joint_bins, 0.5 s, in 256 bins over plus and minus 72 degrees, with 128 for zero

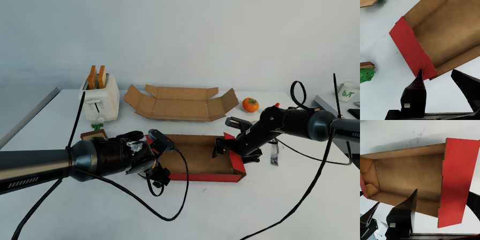R joints 16 96 -57 21 43 5, 312 -149 62, 14 29 -95, -4 -95 -30, 99. L joints -45 90 -51 24 42 -27, 261 109 65, 34 1 -94, -56 -80 -21, 69. Camera 15 32 512, 73 -2 -68, -1 -100 2

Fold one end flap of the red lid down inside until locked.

124 128 130 140 128 117 253 128 128 128 128 128 128 176
